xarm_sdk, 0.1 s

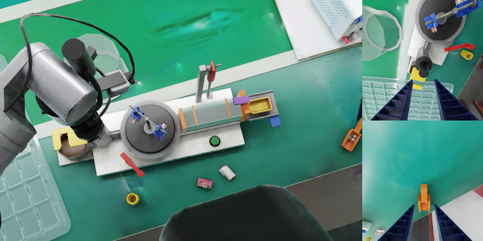R 239 -486 53, -21 25 -95, -78 -63 0, 38. L 394 149 202, 1 -3 -100, -97 -25 0, 42. Camera 138 21 1119, 22 -7 -97, -29 -96 0
right.set_servo_cartesian([239.1, -486.0, 52.9, -179.9, 19.0, -50.8])
right.set_gripper_position(310)
left.set_servo_cartesian([394.4, 148.6, 202.1, -179.9, -1.9, -75.2])
left.set_gripper_position(342)

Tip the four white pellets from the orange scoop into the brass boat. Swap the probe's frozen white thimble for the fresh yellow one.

right.set_servo_cartesian([239.1, -486.2, 53.0, -180.0, 19.0, -50.8])
right.set_gripper_position(312)
left.set_servo_cartesian([394.1, 149.1, 202.0, -179.7, -1.9, -74.6])
